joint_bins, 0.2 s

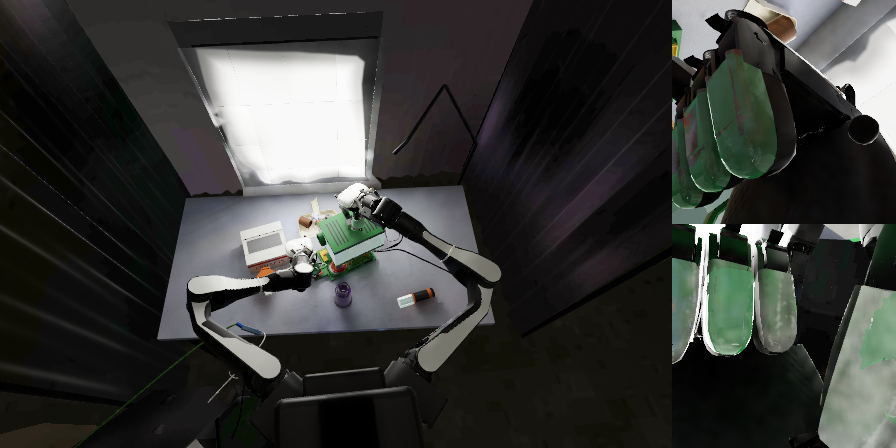R joints 13 -66 62 -24 -46 -36, 471 -72 264, -30 57 -76, -93 -36 10, 21, tips 47 95 69, 48 48 71, 23 73 8, 36 71 -7, 49 71 -22. L joints 22 -73 46 73 69 -46, 410 75 90, 5 -54 -84, 95 29 -13, 43, tips 26 -107 77, 27 -37 80, 18 -73 13, 35 -70 1, 50 -70 -13. Camera -133 8 1280, 51 -2 -86, -9 -100 -2

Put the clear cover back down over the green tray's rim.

124 125 129 124 130 134 0 128 128 128 128 128 128 128 128 128 128 128 128 128 128 128 128 128 128 128 128 128 129 128 128 128 128 128 128 128 128 128 128 128 128 128 128 128
